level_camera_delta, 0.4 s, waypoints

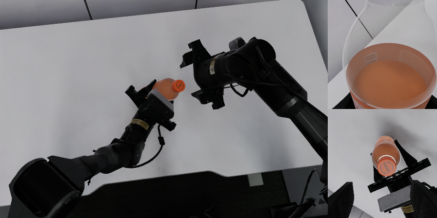R 64 653 316, -35 89 29, 37 42 -83, 61. L -7 820 357, 38 35 86, 72 46 -51, 60. Camera 953, 0 94 35, 100 0 0

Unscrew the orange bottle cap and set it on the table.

R499500499500499500499 L503480505506500497459
